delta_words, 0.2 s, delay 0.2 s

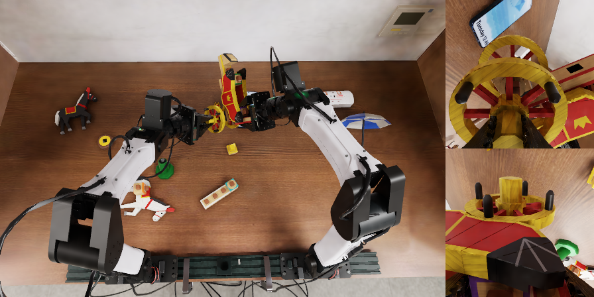R 67 681 398, -64 73 25, 21 48 -85, 47. L -31 690 385, 73 51 46, 9 -73 68, 19. Camera 860, 1 92 39, 100 -1 0

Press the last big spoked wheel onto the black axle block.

R left 13 down 2 near 6 tipright 1 close 46 L left 2 down 7 away 1 tipnear 3 ccw 3 tipleft 1 close 19
